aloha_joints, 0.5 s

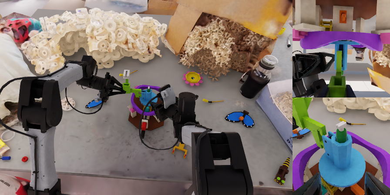R joints 7 97 41 31 -33 -14, 417 -84 127, 68 64 -35, 68 -73 -1, 50. L joints 0 129 102 -54 71 -100, 451 69 137, 4 -94 -33, 100 5 -2, 18. Camera -48 -95 761, 60 7 -80, 12 -99 0
[-0.007, 2.260, 1.780, -0.949, 1.231, -1.739, 0.18, 0.129, 1.688, 0.709, 0.546, -0.584, -0.242, 0.51]

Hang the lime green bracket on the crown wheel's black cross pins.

[-0.013, 2.259, 1.792, -0.944, 1.230, -1.743, 0.04, 0.129, 1.688, 0.709, 0.546, -0.584, -0.242, 0.52]
